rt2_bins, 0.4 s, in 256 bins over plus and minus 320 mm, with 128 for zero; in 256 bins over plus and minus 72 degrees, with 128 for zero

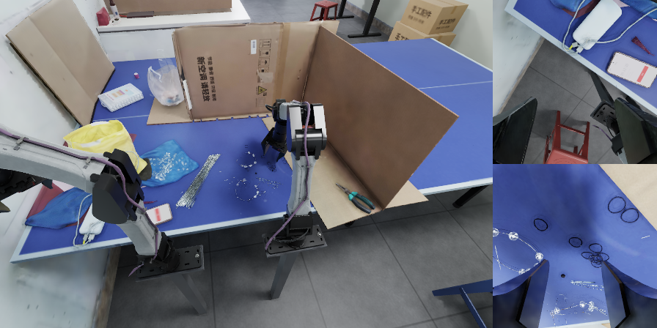R 378 -225 53, 18 2 -98, -66 -74 -13, 59. L 97 476 330, 45 31 -84, 57 -82 1, 87. Camera -306 14 793, 66 -12 -75, -18 -98 0

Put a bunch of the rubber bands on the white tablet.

0 128 128 128 127 128 128 82 128 128 128 128 128 128 0
